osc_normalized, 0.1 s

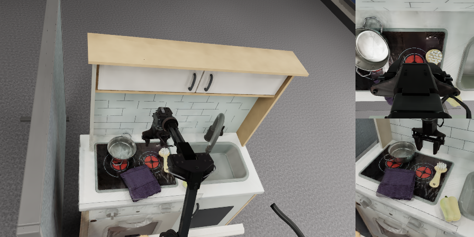R 366 11 82, 1 -2 -100, 3 -100 2, 48. Camera -207 242 887, 62 -30 -73, -18 -95 25

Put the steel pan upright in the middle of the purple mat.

[-0.002, 0.043, -0.002, 0.005, 0.001, -0.059, -0.41]
